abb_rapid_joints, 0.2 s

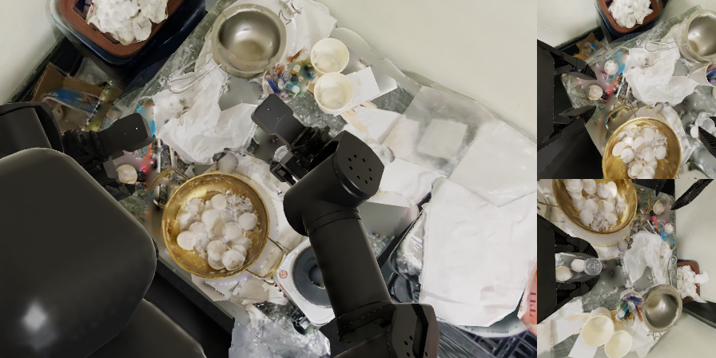R joints -39 -18 71 -78 6 41 49, 399 5 61, -1 36 -93, 100 2 0, 37. L joints 29 25 -15 -127 -3 74 -13, 195 215 41, 21 -12 -97, -49 -87 0, 58. Camera 133 -174 1351, 16 14 -98, 64 -77 0
T_ROB_R: MoveAbsJ [-39.2,-18.5,71.2,-77.7,6.3,41.4,49.3], vmax, fine, tool0;
T_ROB_R: g_MoveTo 37.3;
T_ROB_L: MoveAbsJ [28.9,24.7,-15.0,-126.9,-3.1,73.5,-13.4], vmax, fine, tool0;
T_ROB_L: g_MoveTo 57.5;

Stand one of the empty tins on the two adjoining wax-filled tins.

T_ROB_R: MoveAbsJ [-40.1,-22.0,71.7,-79.1,6.3,38.0,51.4], vmax, fine, tool0;
T_ROB_R: g_MoveTo 33.3;
T_ROB_L: g_MoveTo 56.6;
